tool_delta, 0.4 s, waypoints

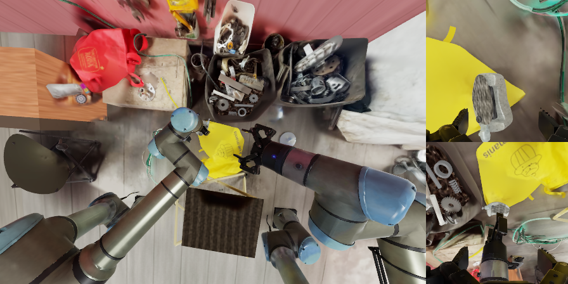R 78 424 -42, -58 79 19, -32 -1 -95, 88. L -102 670 32, -1 100 0, -77 0 64, 88. Camera 767, -3 100 -9, 100 3 0

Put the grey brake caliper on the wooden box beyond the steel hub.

R500500500500500500499 L500482551500500479495
